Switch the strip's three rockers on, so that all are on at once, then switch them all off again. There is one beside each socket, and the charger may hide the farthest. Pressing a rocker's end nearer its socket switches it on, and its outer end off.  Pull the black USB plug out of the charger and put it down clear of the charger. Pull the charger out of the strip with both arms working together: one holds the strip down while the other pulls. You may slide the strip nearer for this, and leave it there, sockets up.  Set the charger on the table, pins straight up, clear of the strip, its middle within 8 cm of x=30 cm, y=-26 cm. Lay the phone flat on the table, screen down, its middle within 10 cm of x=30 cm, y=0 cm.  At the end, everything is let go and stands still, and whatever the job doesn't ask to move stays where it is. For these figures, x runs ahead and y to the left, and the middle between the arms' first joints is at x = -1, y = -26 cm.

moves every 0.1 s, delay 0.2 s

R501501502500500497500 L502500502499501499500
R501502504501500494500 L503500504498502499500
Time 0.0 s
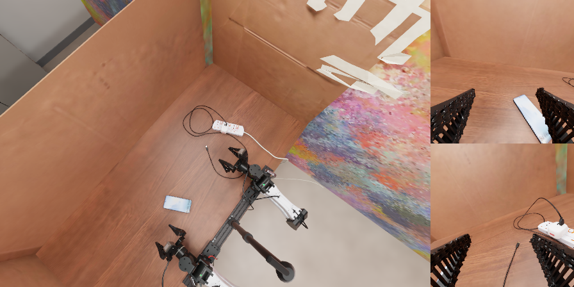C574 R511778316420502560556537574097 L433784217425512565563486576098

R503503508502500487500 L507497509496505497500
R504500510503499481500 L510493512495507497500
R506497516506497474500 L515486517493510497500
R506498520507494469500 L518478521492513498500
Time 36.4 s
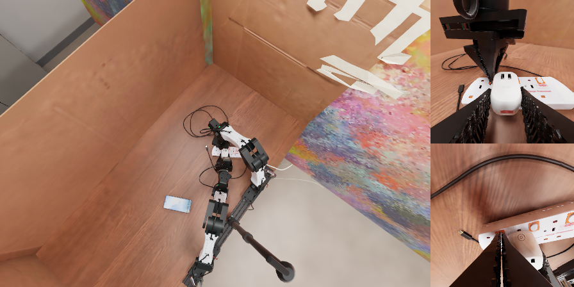C574 R508820336495599489593501463000 L514818325508524597600501491044

R504514494497500497500 L501515492495502500490
R502504497500500500500 L501515492495502500490
R500494500503500502500 L501514492495502500490
R502491506504497502500 L501515492495502500490
R504488511505494503500 L501515492495502500490
R511489511505486503500 L501515491495502500490
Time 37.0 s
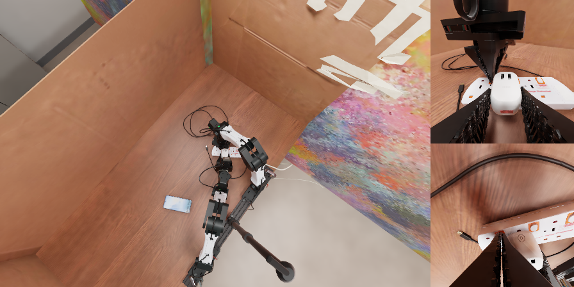C574 R508820336495599487593500463000 L514818325508524597600501491044

R515489509505479502500 L501515492495502500490
R517489506505474502500 L501515492495502500490
R520490503505471501500 L501514492495502500490
R517492500504478500500 L501514492495502500490
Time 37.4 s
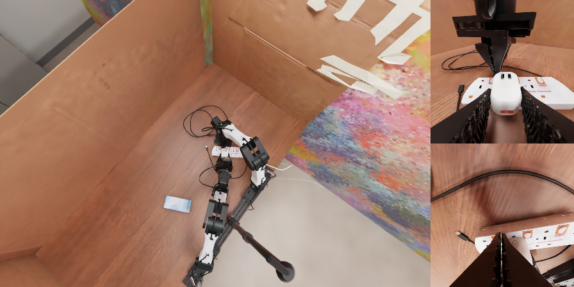C574 R511819339494599488597503477000 L514818325508524597600501491044

R518495498503479499500 L501515492495502500490
R519497496503480498500 L501515491495502500490
R520497496503481498500 L501514492495502500490
R515495497503486498500 L501515492495502500490
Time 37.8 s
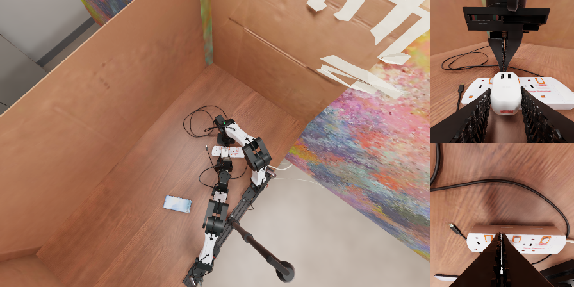C574 R515818340495599489600505498000 L514818325508524597600501491044

R512495496503488498500 L501514492495502500490
R512496493503489498500 L501514492495502500490
R513496491503490498500 L501515492495502500490
R512496491503491498500 L501515492495502500490
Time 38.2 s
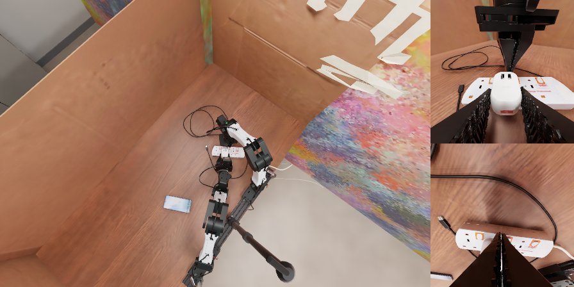C574 R518818339496599489599505511000 L514818325508524597600501491044

R509496493503494499500 L501515492495502500490
R507496494503496499500 L501515492495502500490
R506496495503498499500 L501515492495502500490
R506496496503499499500 L501515492495502500490
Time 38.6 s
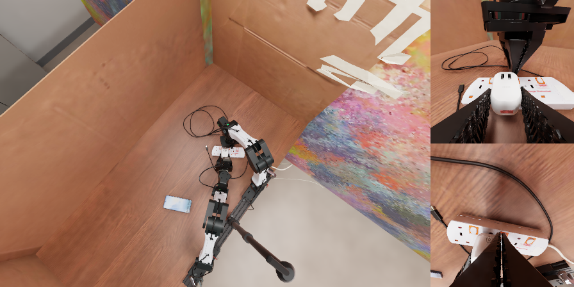C574 R520818337497599489598505518000 L514818325508524597600501491044

R505497497502499499500 L501515491495502500490
R505497497 L501514492495502500490
R504497498 L501515491495502500490
R504497498503499499500 L501514492495502500490
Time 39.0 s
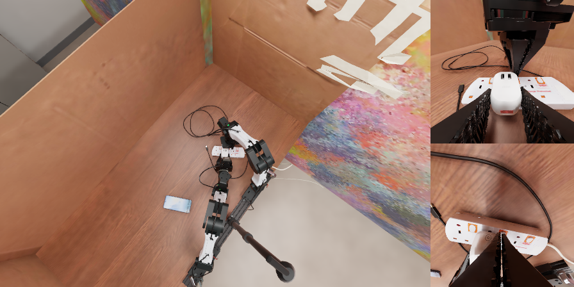C574 R520818336497599489598505519000 L514818325508524597600501491044

R504497498 L501515492495502500490
R502498499 L501515492495502500490
L501515492495502500490
L501515492495502500490
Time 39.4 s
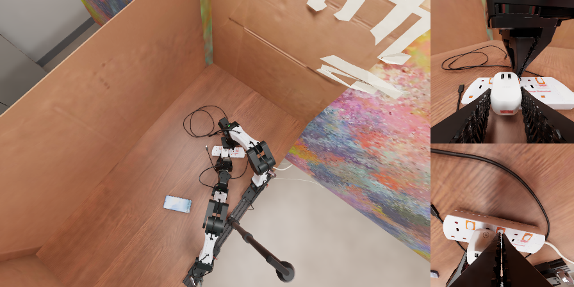C574 R521817336498600490598503519000 L514818325508524597600501491044

L501514492495502500490
L501514492495502500490
L501515492495502500490
R499502500499500499500 L501515492495502501490
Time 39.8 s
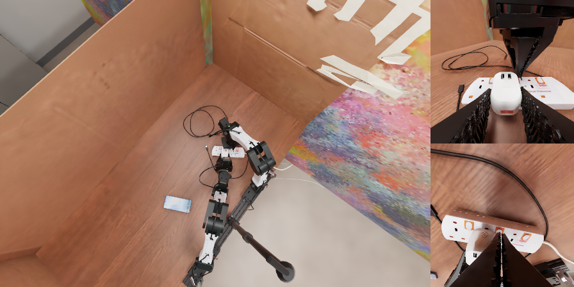C574 R521817336499600491598503519000 L514818325508524597600501491044

R499505500497499498500 L501515492495502500490
R499510498495499497500 L501515492495502500490
R500516496493499496500 L501515492495502500490
R500518497493499495500 L501514492495502500490
R500517497494499496500 L501515492495502500490
R499511498496499497500 L501515492495502500490
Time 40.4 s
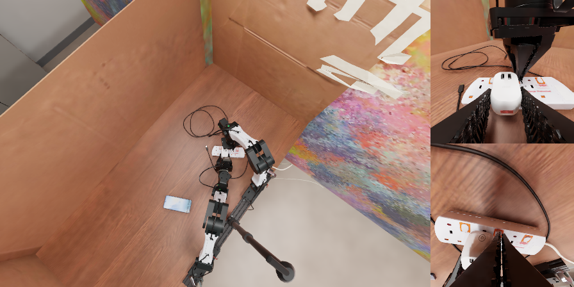C574 R522820335501599487598501519000 L514818325508524597600501491044

R499508498497499498500 L501515492495502500490
R499499501500500500500 L501515491495502500490
R500490504503500502500 L501514492495502500490
R509489504504499502500 L501514492495502500490
R517490503503499502500 L501515492495502500490
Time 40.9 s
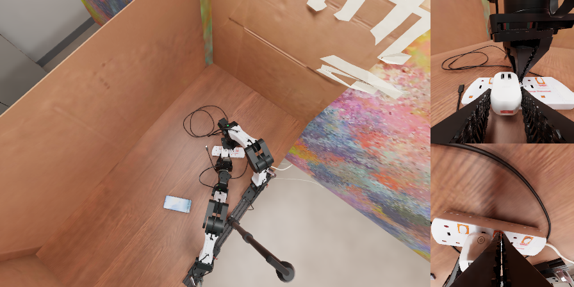C574 R522820335501599487598501519000 L514818325508524597600501491044

R521495502 L501515492495502500490
R518499501 L501514492495502500490
R514500500500499500500 L501514492495502500490
R512500500 L501515492495502500490
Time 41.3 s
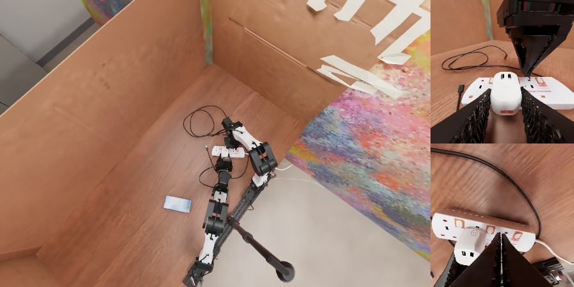C574 R527817336499600490598502520000 L514818325508524597600501491044

R512500501 L501515492495502500490
R511500501 L501515492495502500490
R510500501 L501515492495502500490
R510500501 L501515492495502500490
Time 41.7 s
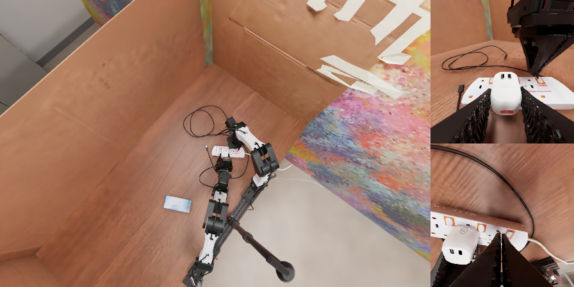C574 R530817335499600490598503520000 L514818325508524597600501491044

R509500501 L501515492495502500490
R506501501 L501514492495502500490
R503501501 L501515492495502500490
R502501500 L501514492495502500490
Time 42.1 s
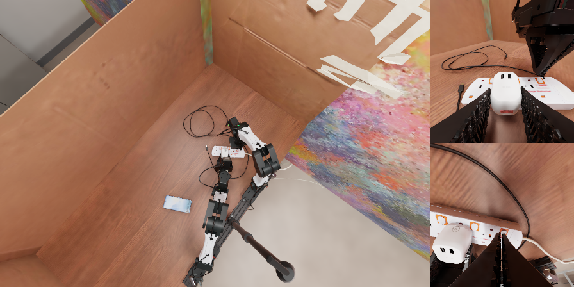C574 R533817335499600490598503520000 L514818325508524597600501491044

R502500500 L501515492495502500490
R502500501 L501515492495502500490
L501514492495502500490
L501515492495502500490
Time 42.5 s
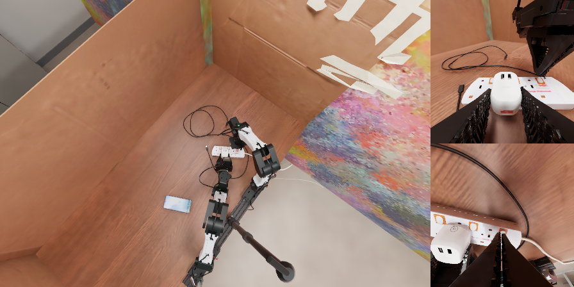C574 R533817335499600490598503521000 L514818325508524597600501491044

L501515492495502500490
L501515492495502500490
R501502499 L501514492495502500490
R502504499499501499500 L501515491495502500490
R504510496496501498500 L501514492495502500490
R505515494494501497500 L501515492495502500490
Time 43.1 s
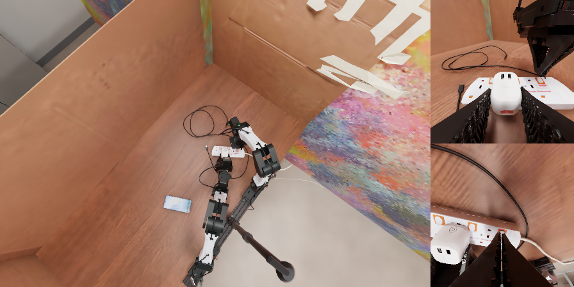C574 R534817335499600491598503520000 L514818325508524597600501491044

R505518492492501496500 L501515492495502500490
R504520491491500496500 L501515492495502500490
R503512494495500497500 L501514492495502500490
R501505497498500498500 L501514492495502500490
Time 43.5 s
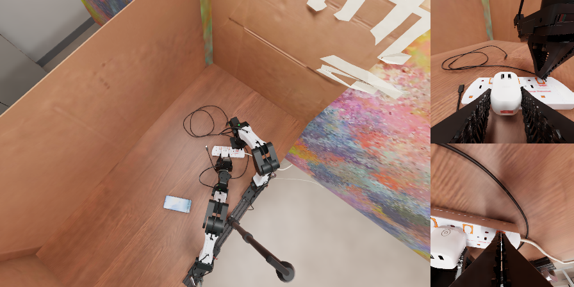C574 R534820335501599486598502520000 L514818325508524597600501491044

R499496499501500502500 L501515492495502500490
R497488502504501505500 L501515492495502500490
R494488498501501512500 L501515492495502500490
R491491493496502518500 L501514492495502500490
R488498486491502523500 L501515492495502500490
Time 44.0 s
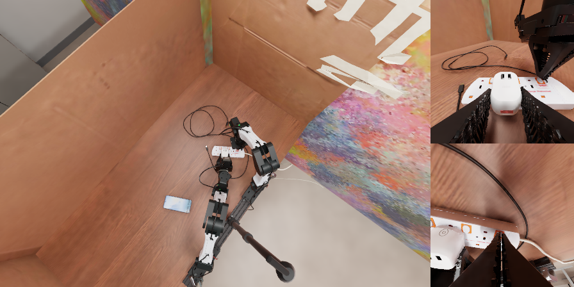C574 R535818335499599489598503519000 L514818325508524597600501491044

R484500483489501525500 L501515492495502500490
R484498486492500521500 L501515492495502500490
R483497488493499519500 L501514492495502500490
R484497489493499518500 L501515492495502500490
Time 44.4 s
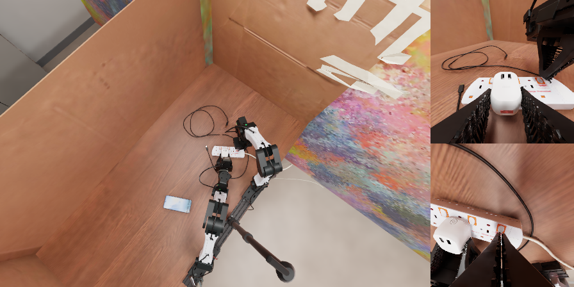C574 R534817332479596483596524514000 L514818325508524597600501491044

R485497488493500519500 L501515492495502500490
R487498489493500516500 L501515492495502500490
R487499488492500516500 L501515492495502500490
R487499489492500516500 L501515492495502500490
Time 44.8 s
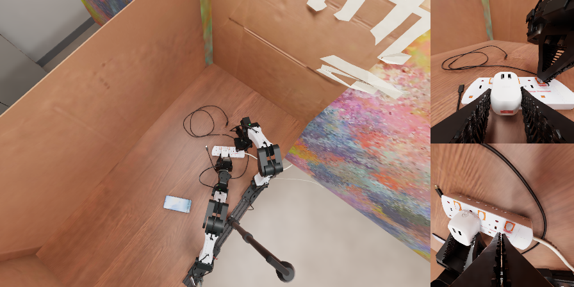C574 R532817330465591479592538512000 L514818325508524597600501491044

R490501490493500512500 L501515492495502500490
R491502491494499508500 L501515492495502500490
R492502493495500506500 L501515492495502500490
R494502493495500504500 L501514492495502500490
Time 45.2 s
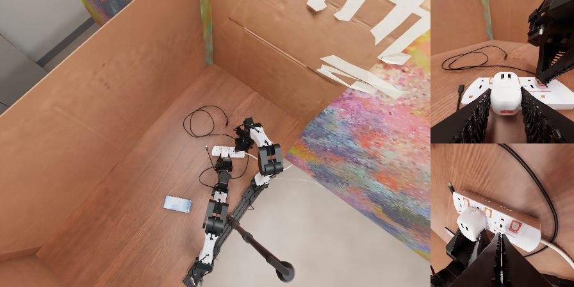C574 R530816330456587478587547512000 L514818325508524597600501491044

R495503493495500504500 L501514492495502500490
R495503494495500503500 L501515492495502500490
R496502494496500503500 L501515492495502500490
R497500496497500502500 L501514492495502500490
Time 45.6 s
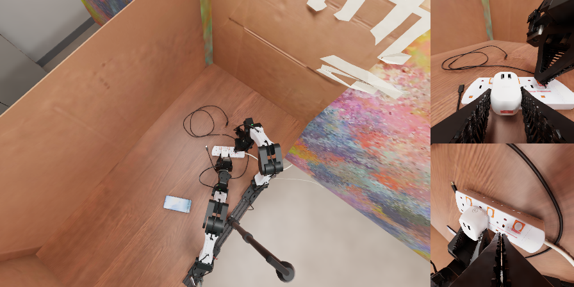C574 R529816329454586476586549511000 L514818325508524597600501491044

R498500497 L501514492495502500490
L501514492495502500490
L501515492495502500490
L501515492495502500490
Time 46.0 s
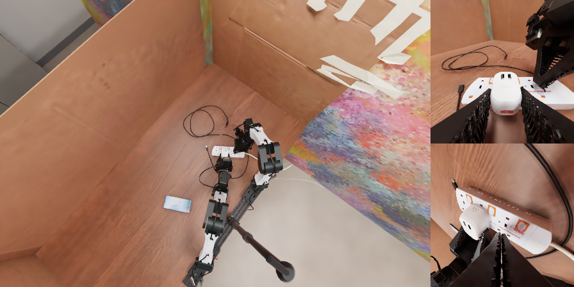C574 R528817328452584474585551510000 L514818325508524597600501491044

L501514492495502500490
R501502500 L501514492495502500490
R501503499 L501514492495502500490
R501507499 L501514492495502500490
R501511498 L501514492495502500490
R501513497 L502510493496502500490
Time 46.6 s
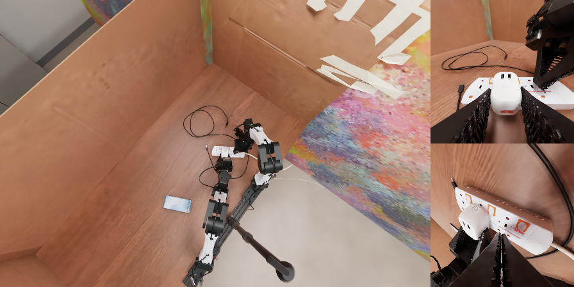C574 R529817327452584473585551509000 L514818325508524597600501491044

R502513497 L502506493497502500490
R502512497 L502500495
R503512496 L502494496499502500490
R504515494 L503487498500502499490
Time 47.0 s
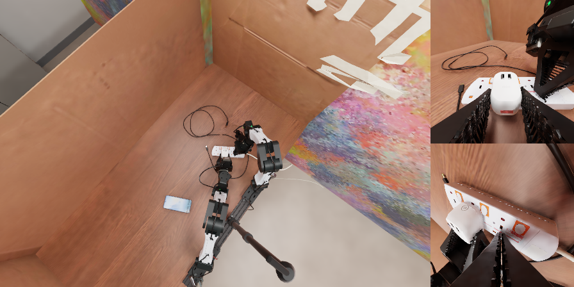C574 R529820325451583472585553508000 L514818325508524597600501491044

R506518492501499497500 L503481499501502499490
R507519492501499495500 L503474500503502498490
R509519491500498493500 L504467502505502498490
R510519492500497492500 L505462503506502498490
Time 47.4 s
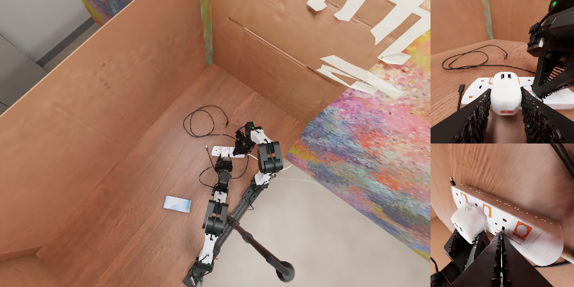C574 R527820325445580476581558506000 L513818325508525596600502491044

R511519493499497491500 L505456504507502498490
R511519493499497491500 L506450506509502497490
R512519493499497490500 L506443507510502497490
R512519492499497490500 L506440508511502496490
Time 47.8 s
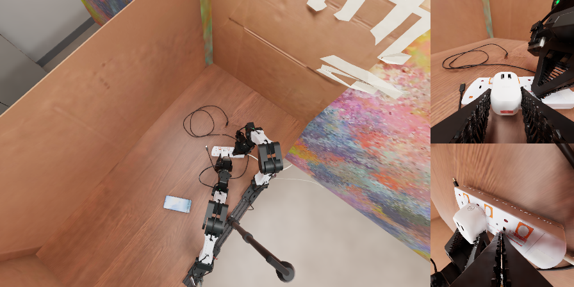C574 R527820325444579476581559506000 L513818325508527596600502492044

R512519493499497490500 L507437509512502496490
R513519493499497489500 L507437509513502496490
R513519493499497489500 L507436509513502496490
R513519493499497489500 L507437509513502496490
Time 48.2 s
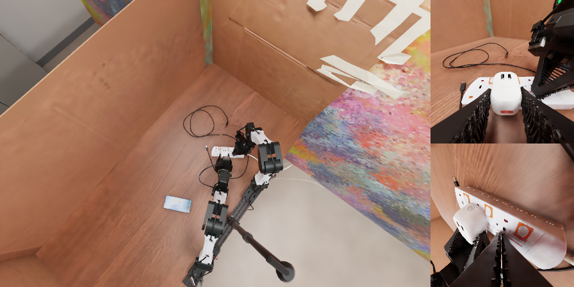C574 R527820325443579476580559506000 L513818324507528596600502492044

R513519493499497489500 L507437509514502496490
R513520493499497489500 L507437509514502496490
R513519493499497489500 L507437509514502496490
R513519493499497489500 L507438509513502497490
R513519493499497489500 L507439509513502497490
R513520493499497489500 L507440509513502497490
R514520494500497489500 L507442509514502497490
R514520494500497488500 L507443509513502497490
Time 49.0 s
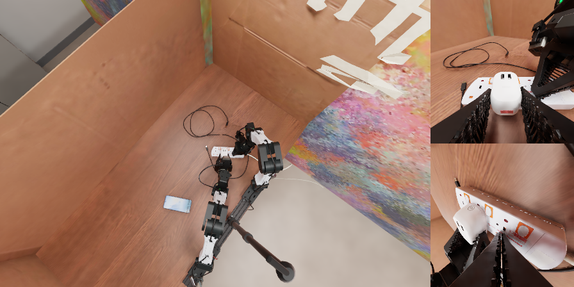C574 R526820325443578476580560506000 L513818324507530595600502492044

R515520493499497488500 L507447508513502496490
R515519492498496488500 L505486503503502499490
R515519492499496488500 L497556496487499503490
R515519492499496488500 L493586496480498505490
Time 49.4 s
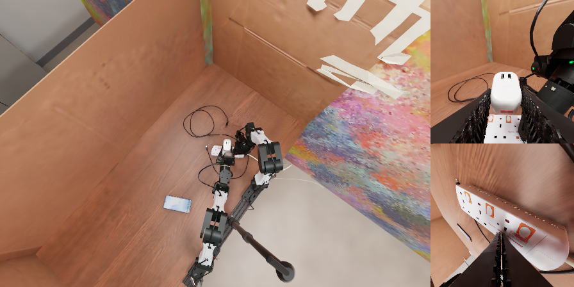C574 R526820326442578477579560506000 L517780329512499599599497488044

R515519492499496488500 L492578495482498504490
R515520492499496488500 L493558496488498503490
R515519492499496488500 L493534499493498501490
R515519492498496488500 L494517500497498501490
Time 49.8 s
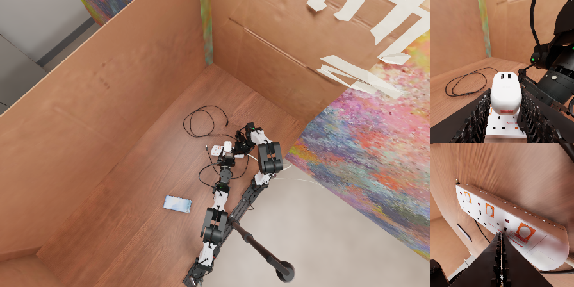C574 R526820326442578477579560506000 L517798327512514598599499488044

R515519492499496488500 L496505500
R515519492499496488500 L497503500
R515519492499496488500 L498503500
R515519492499496488500 L498503500
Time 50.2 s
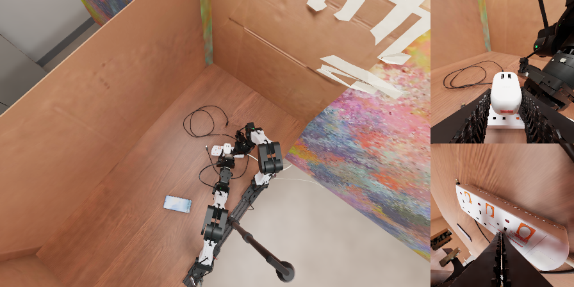C574 R526820326442578477579561506000 L517801327512516598599500488044

R515519492499496488500 L498502500
R515519492499496488500
R515519492499496488500
R515519492499496488500
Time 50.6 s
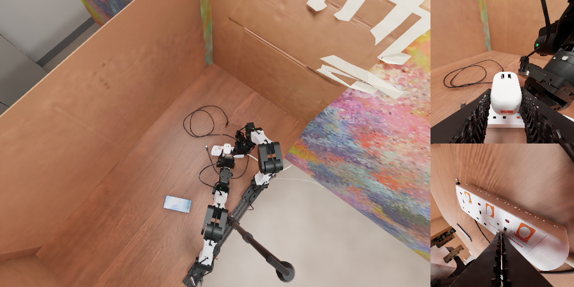C574 R526820326442578477579561506000 L516802327512517598599500488044

R514518493498496488500 L497499500499499497490
R514516494498496488500 L494498499498499495490
R513511497499496488500 L488497497496498489490
R512507500499496488500 L482494495495497485490
R511498503500497488500 L475484494494497477490
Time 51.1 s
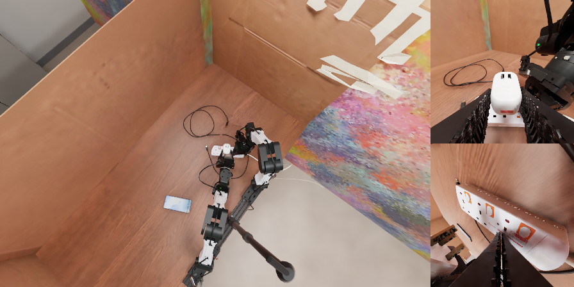C574 R526820326442578477579560506000 L515804327511518598599497489044

R510490506501497489500 L471471493495496470490
R504480509504498493500 L469459493496496463490
R497472513507498497500 L468456492495496459490
R487467510512498502500 L469461490494496456490
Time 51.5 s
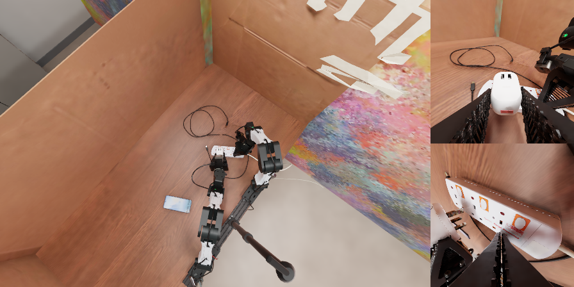C574 R529819324449581471584554505000 L503808323507531595596474502044

R480466508515497505500 L470464489493496455490
R470467502517497509500 L472466488493497455490
R462469497518497513500 L473465488493497454490
R456471491518497516500 L473463488493497454490
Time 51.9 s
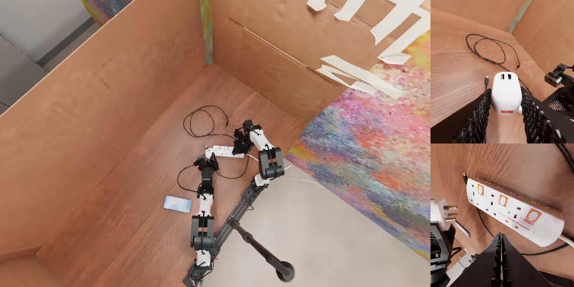C574 R524810325448582478581556516000 L489804320510541591577439519044

R454472487516497517500 L474461489494497455490
R453472485515498518514 L474456492495497455490
R454472484514498518508 L474450495497497456490
R455473483513498518522 L474446496498497456490
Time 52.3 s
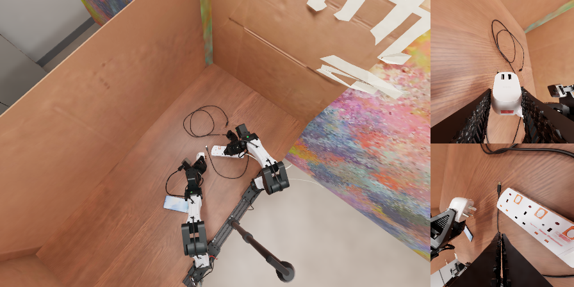C574 R509802323435576494569562538003 L476805314519551584541418540044

R456474484512498517516 L474447495497497457490
R457475483512499516529 L475448495497498458490
R459476485512499515520 L476450495497498459490
R460477487513500515529 L480456495498500463490
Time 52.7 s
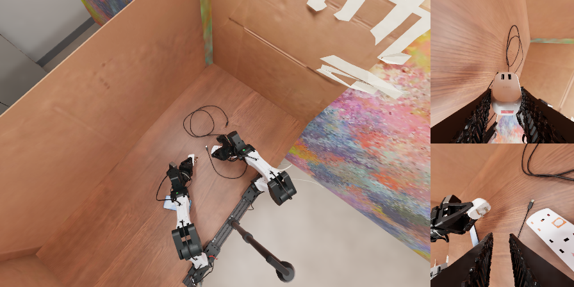C574 R492794318420560501550565557035 L462799311531550581498415553044

R461478490514501514520 L484465495497501466490
R462479491514502514529 L491474497497502472490
R463481493514502513520 L495479498498502477490
R469488496512503510523 L500480500500503485490
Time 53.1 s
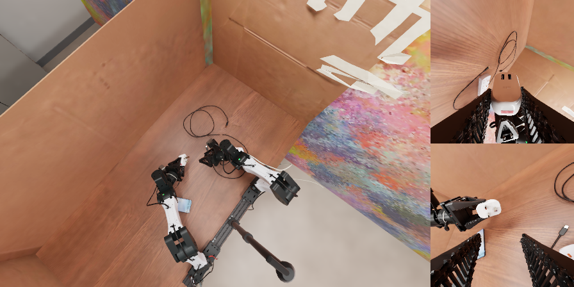C574 R477785312409542505531561573073 L453791309540544581467425557044

R474490499510503509514 L503481501502504490490
R483492502507504506507 L504482502503504494490
R488494502505504504500 L504483502503504496490
R493494503503504503500 L503484503503503497490
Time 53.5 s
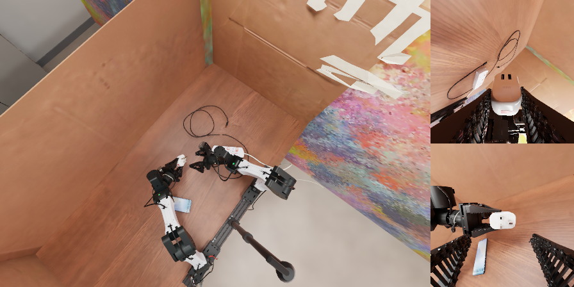C574 R467782309405531506523554581096 L452790308544541580459431559044

R496494504502504503500 L502484503504503497490
R498494505502504502500 L502487502503503498490
R499494504501504502500 L501492501502502499490
R499495503501503502500 L501495501
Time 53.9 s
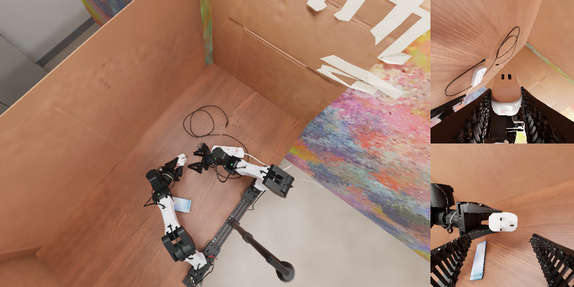C574 R466782309405529508523553582096 L452787309547539580458431558044

R499495503501503502500
R499495502501503501500
R499497502
R500496501
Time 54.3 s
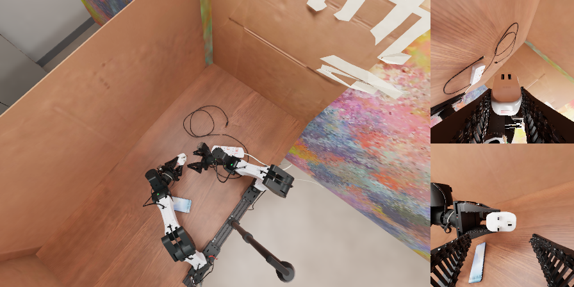C574 R465781310405529510524552582096 L453785309548537580458430558044

R500496501
R500496500
R500496499
R500496499
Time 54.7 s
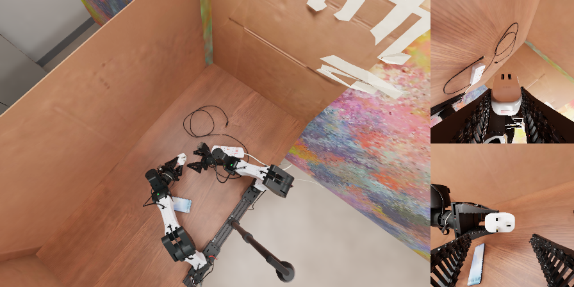C574 R465781310405529511526552582096 L453785309548537580458430558044

R500498499
R500499500
hold
hold
